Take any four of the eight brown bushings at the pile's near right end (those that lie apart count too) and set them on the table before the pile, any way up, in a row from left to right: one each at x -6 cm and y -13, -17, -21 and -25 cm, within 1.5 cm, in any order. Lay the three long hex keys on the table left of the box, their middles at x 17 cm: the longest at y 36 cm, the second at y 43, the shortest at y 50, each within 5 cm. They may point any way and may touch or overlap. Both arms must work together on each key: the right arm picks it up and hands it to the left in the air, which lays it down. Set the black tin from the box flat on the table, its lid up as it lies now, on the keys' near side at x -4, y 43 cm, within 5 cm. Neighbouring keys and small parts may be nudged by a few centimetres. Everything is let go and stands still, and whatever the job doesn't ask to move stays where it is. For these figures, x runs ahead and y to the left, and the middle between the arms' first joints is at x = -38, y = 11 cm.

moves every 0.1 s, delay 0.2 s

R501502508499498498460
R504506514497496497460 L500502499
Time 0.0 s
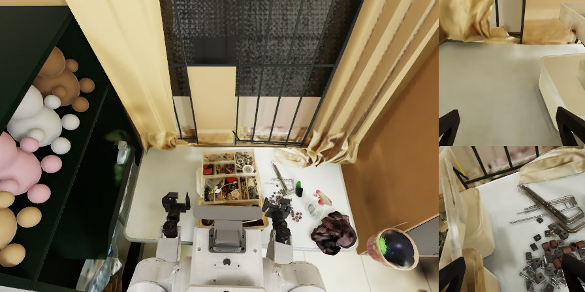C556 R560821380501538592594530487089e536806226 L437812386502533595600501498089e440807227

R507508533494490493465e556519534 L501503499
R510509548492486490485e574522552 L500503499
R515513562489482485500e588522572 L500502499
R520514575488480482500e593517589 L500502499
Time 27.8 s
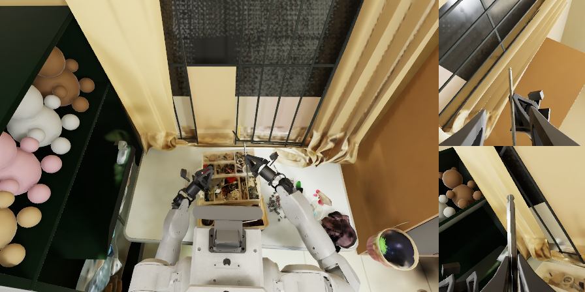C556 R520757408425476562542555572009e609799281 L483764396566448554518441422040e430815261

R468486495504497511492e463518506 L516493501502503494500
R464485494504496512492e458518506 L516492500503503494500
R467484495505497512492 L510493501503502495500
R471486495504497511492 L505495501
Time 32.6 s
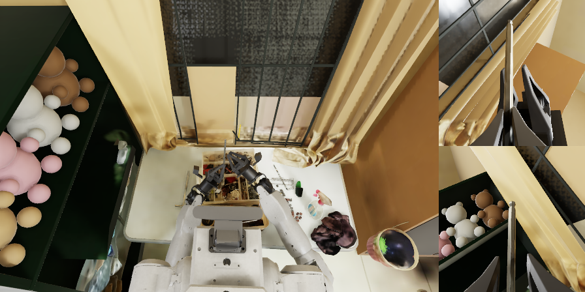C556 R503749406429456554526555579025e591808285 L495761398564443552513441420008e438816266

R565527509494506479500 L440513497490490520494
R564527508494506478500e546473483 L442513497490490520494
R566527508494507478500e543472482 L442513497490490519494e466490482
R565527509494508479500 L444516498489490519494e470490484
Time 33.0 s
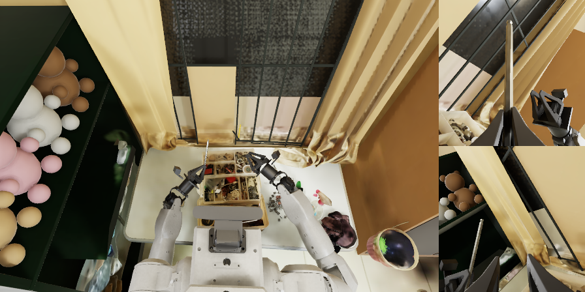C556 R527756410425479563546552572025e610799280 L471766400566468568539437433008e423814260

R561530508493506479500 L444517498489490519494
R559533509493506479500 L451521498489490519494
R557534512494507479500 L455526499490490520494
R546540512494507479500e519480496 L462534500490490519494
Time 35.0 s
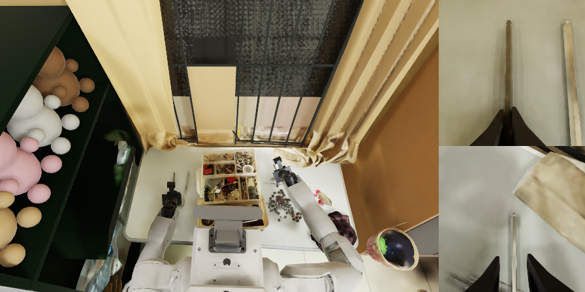C556 R575844435489573567592482535025e616791296 L423847403490562578599508506008e406808254

R501504499e503497502 L498501501501500501518
R500502499e504496502 L498498501501500501514
hold
R504499502
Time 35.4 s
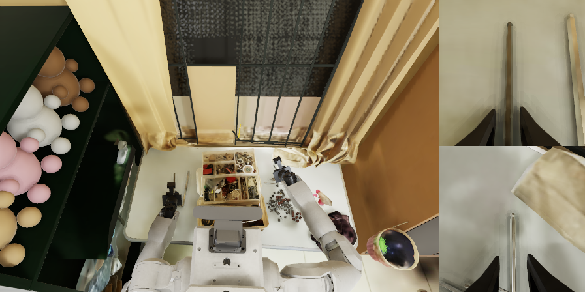C556 R574846436488574566592483536025e615791298 L422849404490561578599508507023e405808255

R505498502
R503499501
R503499501 L500494499501500500500
R503499501 L500489498502500500500
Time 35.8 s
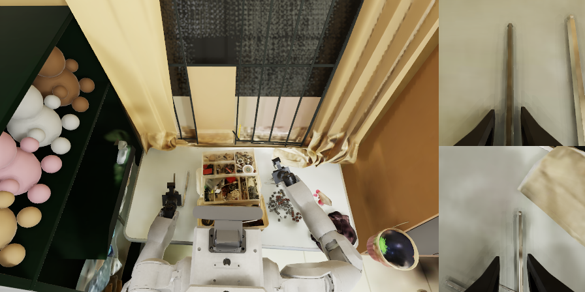C556 R573847435488574566592483536025e615791298 L422848404490561578599509507024e405808255

R502500500 L500476496505500500500
R502500500 L498468493506500501500
R503500501 L498471492506500501500
R503500500e506494503 L500476493505501501500
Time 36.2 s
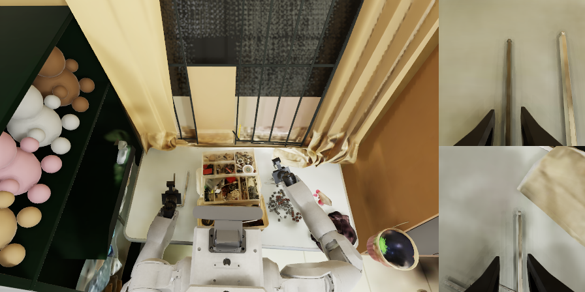C556 R574847435488574566592483536025e615791298 L423841404490557581599508507024e404807254

R502500500e506494503 L500488495
R504498501 L499498497
R504498502 L499501499
R503499502 L499501499
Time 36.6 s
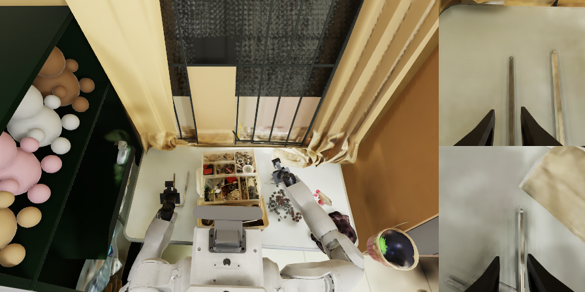C556 R574847435488574566592484536025e617789298 L423832402490552585599509506024e402806250

R502500501 L499501499
L499502499
L499502499
hold
R503502502500503499500
R505505503500504499500
R504509502500503500500
R500513499
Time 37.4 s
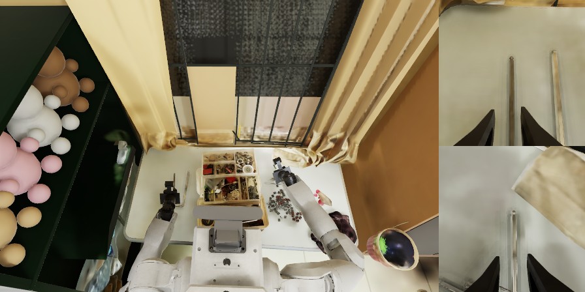C556 R576846436490574567592482534025e617789298 L423832402490552585599509506024e402806250

R499512497
R501511495
R502510493e506496498
R502510492e507495497
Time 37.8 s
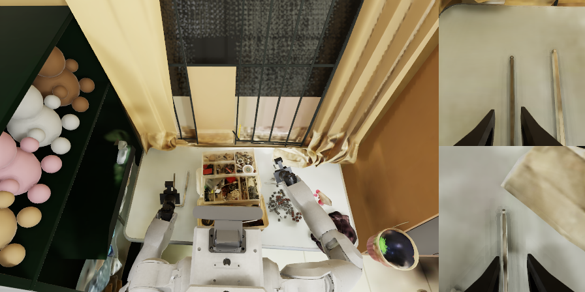C556 R577849437492573568593481531025e616790299 L423833402490552585599509506024e402806250

R502506494499500500484
R505501498499500500484
R502502498499500500491
R500502498
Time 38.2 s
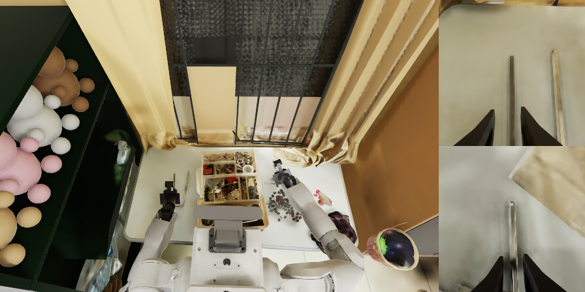C556 R576851435491573568593482532013e617789298 L423833402490552585599509506024e402806250

R500502498
R500502498
R499502499
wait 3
R500501499499500500491
R500501500500500500491
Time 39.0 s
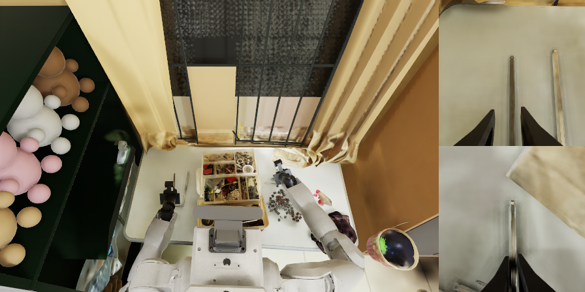C556 R577851435491573567593482532008e617789298 L423833402490552585599509506024e402806250

R500500500500500500494
R499500500500500500494
R499497502500500500494e504495504
R498494503e505494505
R498485502
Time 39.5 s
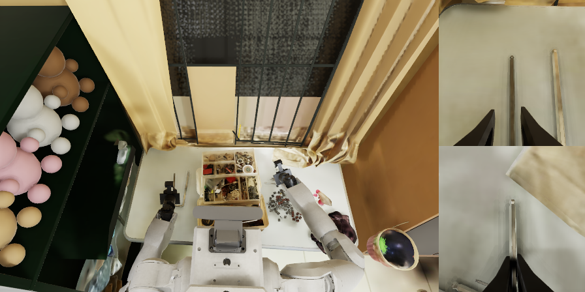C556 R577851435492573567593482532006e617789298 L423833402490552585599509506024e402806250

R501478502
R501483501
R502491502
hold
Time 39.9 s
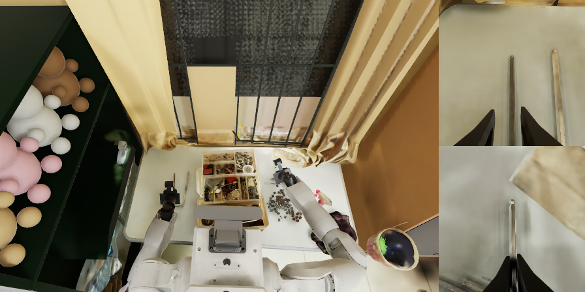C556 R576847435491574566593483532006e619787299 L423833402490552585599509506024e402806250

hold
hold
R500491499 L502493500501501497517
R500483498 L504486500502503495517
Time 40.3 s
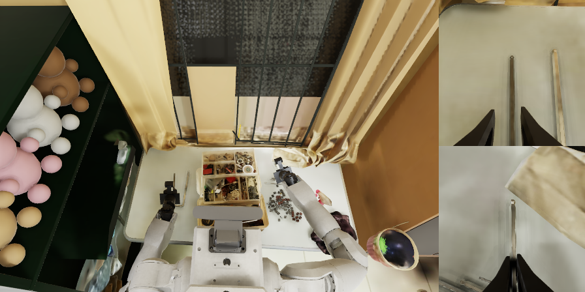C556 R576846435491574567593482532006e620787299 L423833402490552585599509506024e402806250

R499461492502498507494 L510469499506507489509
R501444488505496513494 L514455498509510485500
R504434483507495516494 L514447497510511483500
R506436479507494517494 L516448496509512482500
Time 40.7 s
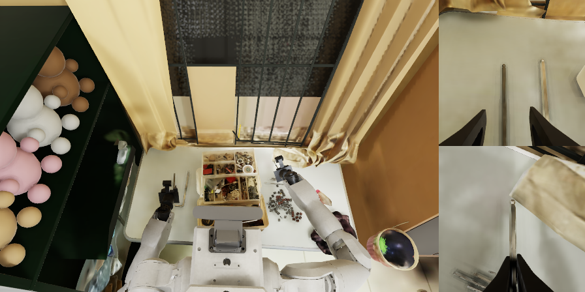C556 R575835434485572568594489533006e623784296 L425825402501548588600497500040e401805248

R501439475506493518494 L518447496510513482500
R500439476506493519494 L517447496510512482500
R499439477506494519494 L519449496510512482500e504502500
R499440478506494518494 L522451497510512482500e509505503
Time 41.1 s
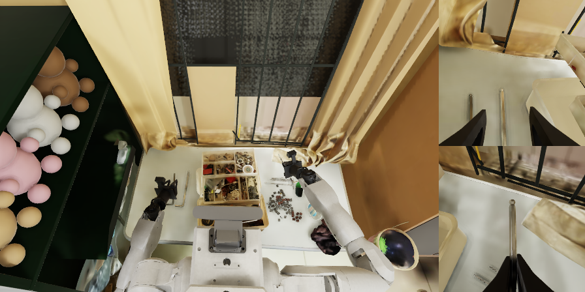C556 R576807427462557572591509540006e635774286 L431803400527532591594473482040e397802245

R489446478506493518494 L526455498510512481500
R481452479506493519494 L530459498510512480500
R471458481506493520494e493514487 L534461500511512481500
R462463482506493520494e484526491 L537465500511512481500
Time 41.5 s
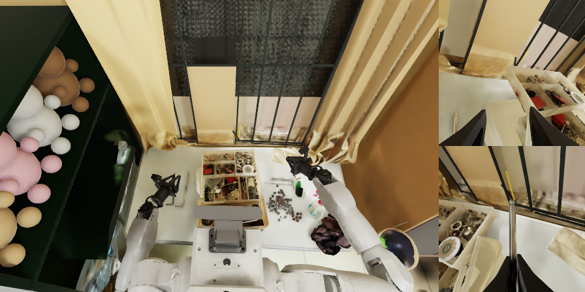C556 R574782420443537573582528550006e642767278 L439785398549511587580453461040e399803246

R450470484506494521494 L543471500510512481500
R442474485506493522494 L544474501510511481500
R439476488507493521494 L549478501510512480500
R459484494505496513494 L530486502506507488500
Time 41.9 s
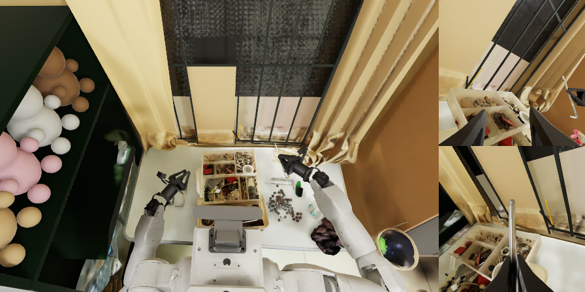C556 R559768414430514570568544559006e637775276 L455773397562485577557442442040e406807250

R460481495506497513494e467532507 L531488502506507488500e529511514
R473485497505498509494e475523505 L518490501505504492500e520507510
R460483494505496513494e465530507 L531490502506507488500
R465487493504496511494 L522491501505505492500
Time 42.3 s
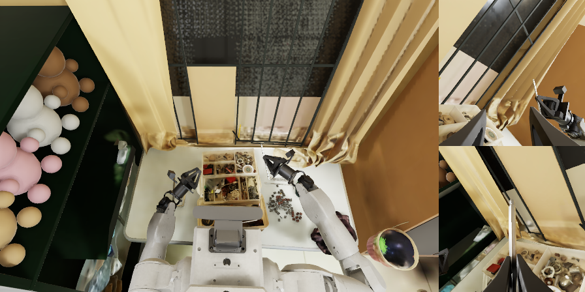C556 R542763411425496566555551566006e626787277 L469768396566466567538439431040e415811255

R459484493505496514494 L530489502506507489500
R470485496504497511494 L519490501504504492500
R465483496505497512494 L525491501504505491500
R471487496504497509494 L514492501503503494500
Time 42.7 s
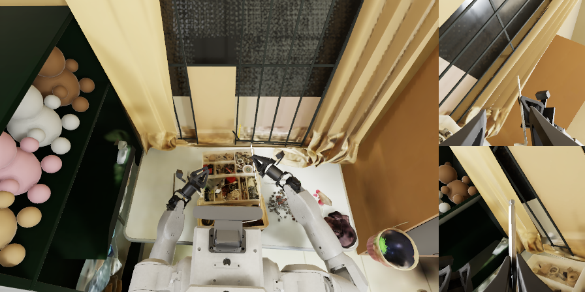C556 R527759409424481562543556571006e614796280 L479765396566453559524440424040e423814259

R464485494505497512494 L520492501504505492500
R473488496504498509494 L514493501503503495500
R470487496504497510494 L515493501503503495500
R463485494505496512494e456519506 L515492500504504494500
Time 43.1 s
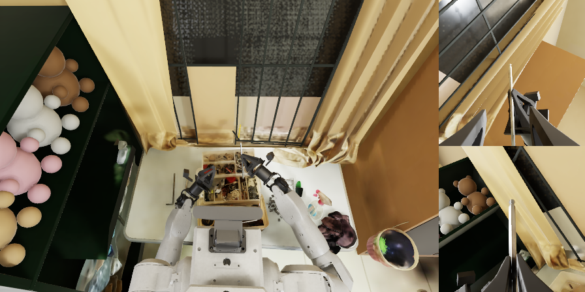C556 R515754407425467557533557575006e603802283 L486764396564445553514441421040e429815262

R466485496504497512494e456518506 L510494501503503495500
R469487496503498511494 L505495502
R483492497502499506494 L501496500
R496494500 L500497500
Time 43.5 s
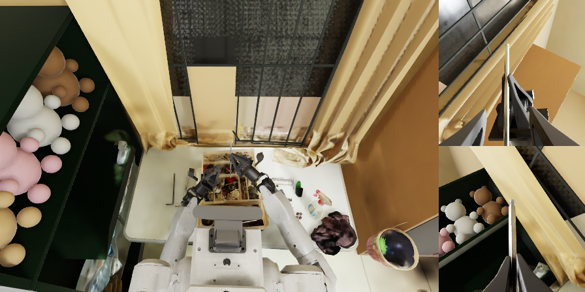C556 R502751405428455552522557579006e591808285 L491763396563440549508442419040e433816265

R504496501 L500497500
R502497501 L500497500
L500497500
L500497500
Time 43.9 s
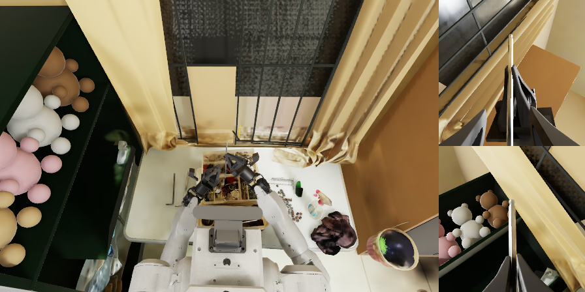C556 R499749405429452551519557580006e586810286 L491762396563439549508442419040e433816265

R501498500 L500498500
R501498500
hold
hold
hold
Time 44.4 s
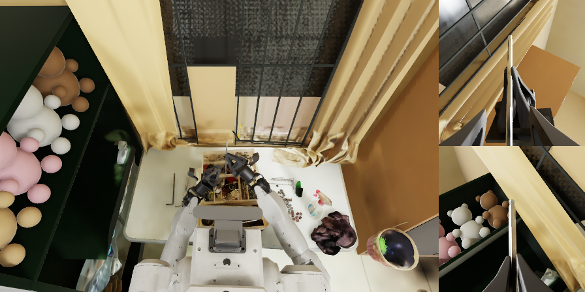C556 R499749405429451551519557580006e586810286 L491762396563439549507443418040e433816265

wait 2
L504499500
L508499501
L514499502
L519498503
L516499503
L512500503
L506501502500499501461
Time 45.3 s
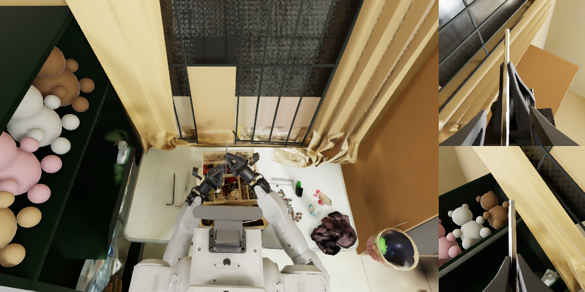C556 R499749405429451551519557580006e586810286 L497761396563438548507443418040e435816267

L502501502500499501461
L501501501500500500476
L501501500500500500495
L501501500500500500495
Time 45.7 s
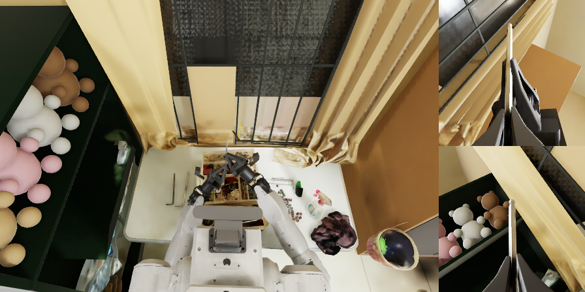C556 R499748405429451551518556580006e586810286 L498761397562439548508443418006e437816267

L501500500499500500495
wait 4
R500501500500500500521
R500501500500500500521
R500500500500500500517
hold
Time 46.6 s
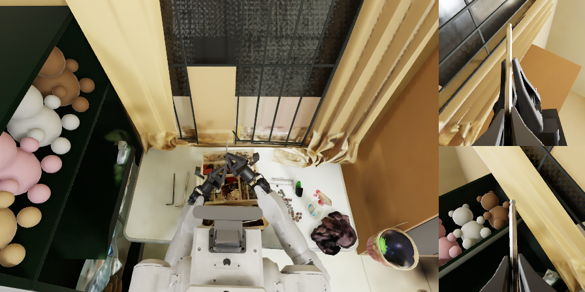C556 R499748405429451551519557580016e586810286 L499761397562439549508443418006e437816268

hold
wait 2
R507502496499501498500 L492502500499499503495
R515503493498502496500 L483503500497497505495
R534506485497504490500 L463507501494493511495
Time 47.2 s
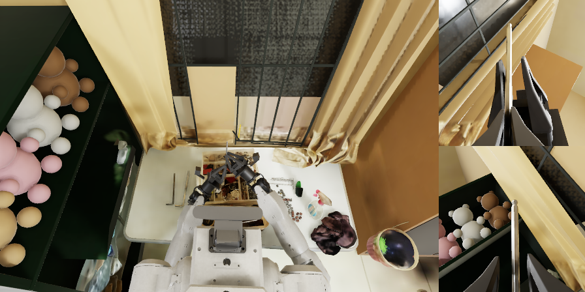C556 R499748405429451551519557580026e587809285 L499761397562439549508443419006e436816267

R546514478494505486500 L447514502490490515495
R552522474493507484500 L439516501489489518495
R533521481495504489500 L464510498493494511495
R528524481494503489500e527486465 L465509498493494511495
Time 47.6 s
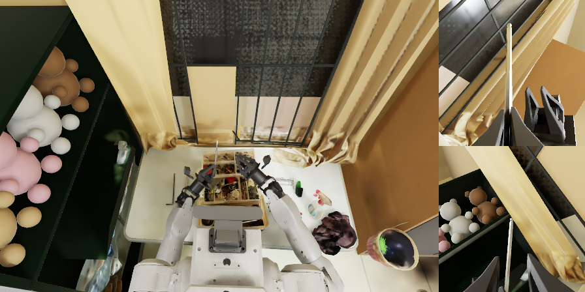C556 R514749401428463559533556576026e598806277 L483763399565454561526438426006e428815263

R519518486495502492500e515491474 L479507498495496507495
R527519484496504491500 L461505500494492511495e482494488
R520521486496503492500 L473506500495495508495e488496492
R527526485495505490500 L462509500493493511495
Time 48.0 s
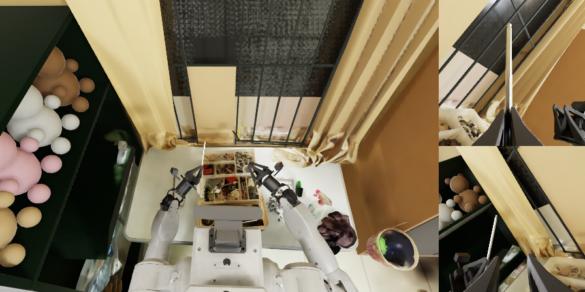C556 R526756395428476565544556570026e610800265 L469766399565470570541436435006e418813257

R520522486495503492500 L477507499495496508495
R525522484495504491500 L460509501493492512495
R521522486495503492500 L475507500495495508495
R526525484495504491500 L463509500493493511495
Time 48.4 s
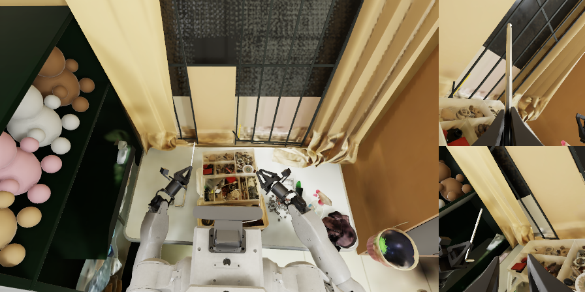C556 R536763390430488571555554564026e618793255 L456769400561484578555438444006e412810254

R521523486496503492500e510485474 L476508500495496508495
R526524484495504491500e510483471 L466514501493492512495
R521523485495503492500 L479512500495495508495
R525526483494504491500 L468518501493493511495
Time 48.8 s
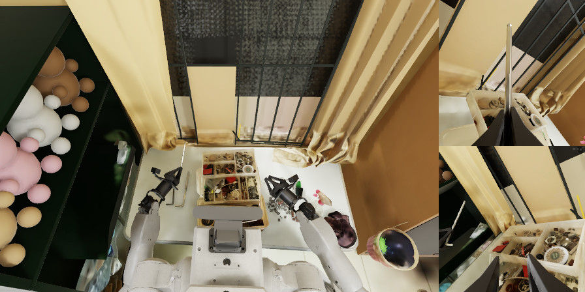C556 R546770386434499575565549558026e624786245 L444772401555499583567441455006e406808252

R522523486495503492500 L478512501495495507495
R526527484495504490500 L471522502492492512495e490494495
R519525486495503492500 L482516501495495508495
R528533481493505489500 L475525501493493511495
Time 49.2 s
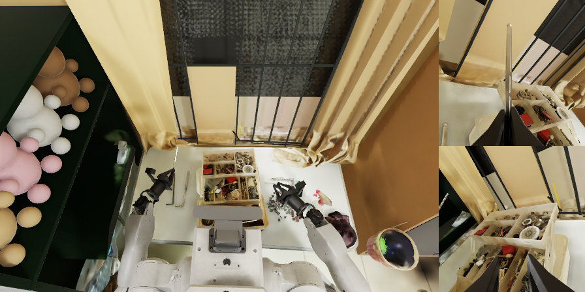C556 R556778381439511579574544551026e627779236 L434778401547512587578447466006e401806251

R535543477492507486500e495485466 L470538502490490515495
R544551475492509483500e490486461 L464551503488488519495
R540559472490509484500 L471558502488489518495e487493497
R537561473490509485500 L476562502487488518495
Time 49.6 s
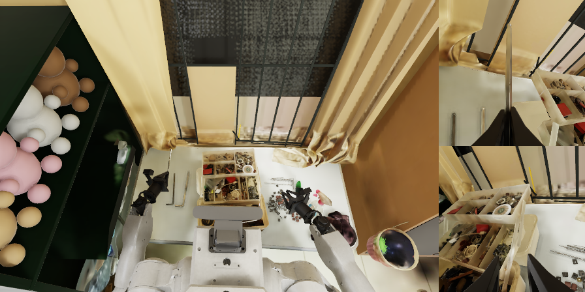C556 R569789375449526582585533542026e628773227 L424789402532529590590460481006e399804249

R534558475491508484500e481501473 L476561503487488518495
R534557477492508484500e476508476 L475559504488488518495
R533556479492510486500 L476557505489489517495
R531558479491509486500 L477556506490489517495
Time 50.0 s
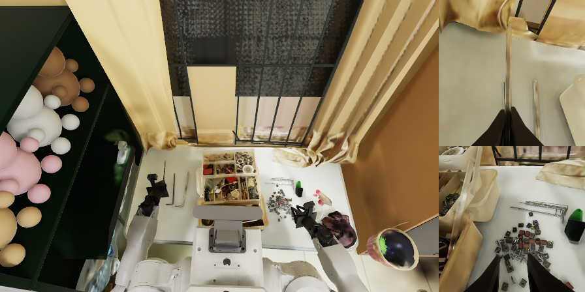C556 R583812365467546583594515529026e624769216 L415815403506551586599484502006e397803250

R522551483490505489500e485510494 L481550505492491513495
R515544489490503492500e484516499 L486544504494493509495
R506534496492503497500 L492532503497496504495e500501508
R500527499492501499500 L494522503e497499505
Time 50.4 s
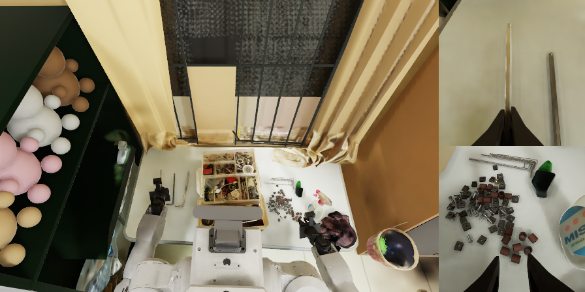C556 R595833358486561578598500518026e618772212 L407838404484561577599506516006e400806254

R501518501494500499500 L496514503
R502512502496500499500e495509506 L494510502
R501507501e494507502 L496505502501499501519
R499504500 L498501502501500501519
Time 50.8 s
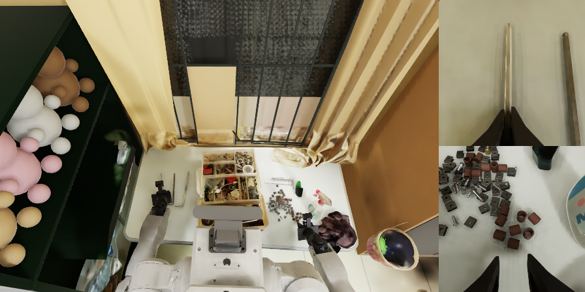C556 R595843357488568572599500516026e616777214 L406847404480562576598508519006e401806255

R498503498 L498498502501500501515
R498503498 L498498502
R497502498 L498499501
R497502498 L498499501
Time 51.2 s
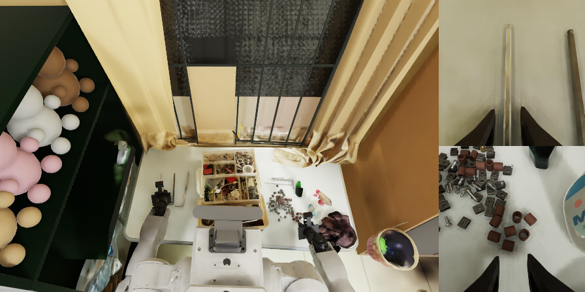C556 R596844358489569572599499516026e615778215 L406848404480562576598509519023e401806256

R498502498 L498499501
R498502498 L498490502502500500500
R498502498 L498481503503500501500
R498502498 L499459504507501501500
R498502498 L498443505511501500500
R498502498e492505497 L498434505513502500500
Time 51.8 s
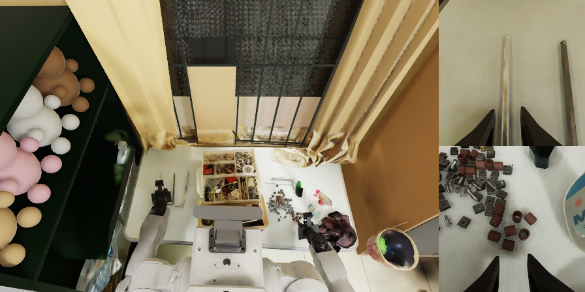C556 R596844358489569572599499516026e615778214 L407842406481559579598508518023e400806255

R499501499e491506497 L500434505512502501500
L502433505512502501500e497498499
L502432505512502500500e500500501
L501432505512502500500
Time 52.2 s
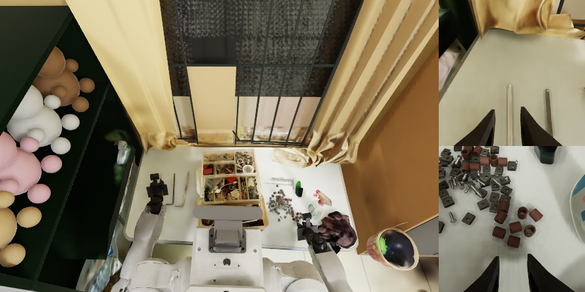C556 R595845357488569571599500516026e613779214 L406816408482544588598505517023e397804254

L503433505512502500500
Re493505498 L503436505512502500500
Re491506498 L502436506512502500500
L499450506509501500500
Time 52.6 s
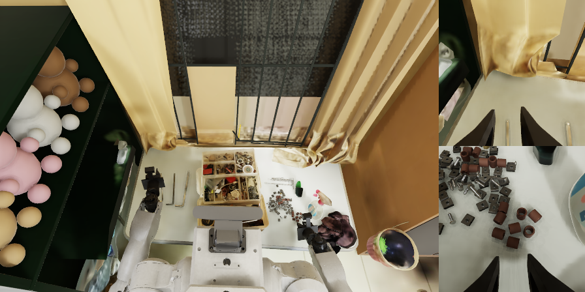C556 R595845357488569571599500517026e612780213 L407790409485529594599502515023e396804255

R498501499 L500462505507501500500e501502512
L500481502504500500500
L500494501
hold
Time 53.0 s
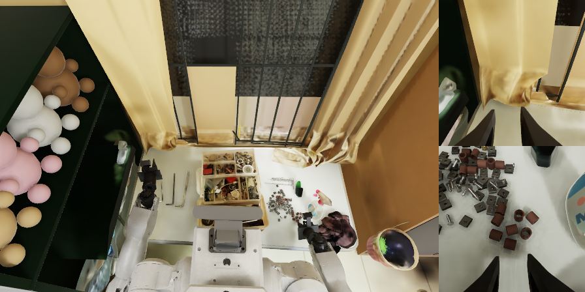C556 R596844358488569571599500516026e610781213 L408771411487517598599500513023e395804260

hold
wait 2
R499502505
R498504511
R498507516
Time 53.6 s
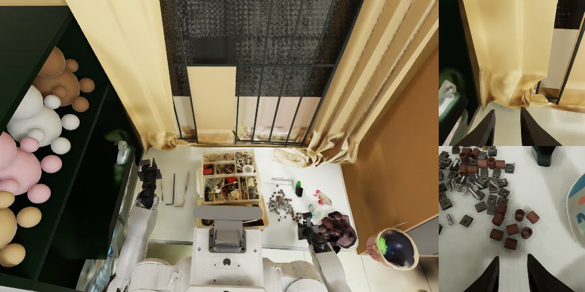C556 R595844358488569571599500516026e610782214 L408770411487517598599500514023e396805260

R499507518
R501508513
R502508509
R502507505e494506503
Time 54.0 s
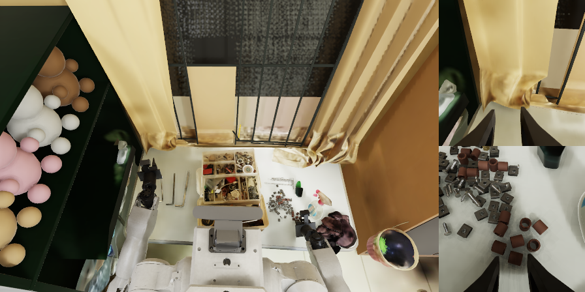C556 R594848362488569571599501517026e610785218 L408770411487517598599500514023e396805260

R501506502e494505501
R500503501501500500495
R500500502501500500495
R501500501500500500492
